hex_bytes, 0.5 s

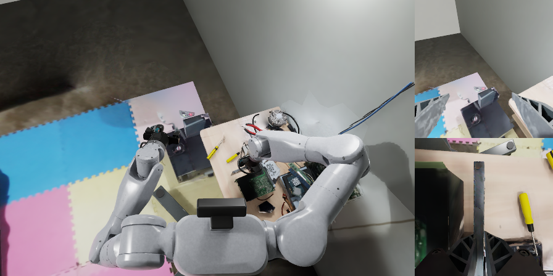R 203 1169 357, -11 99 -4, -39 0 92, 4. L -157 1002 475, 12 56 82, 99 -1 -14, 83. Camera 1268, 1 92 40, 100 -2 0

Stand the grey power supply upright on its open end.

80C7D880581D80F705FFF800800800800800800000
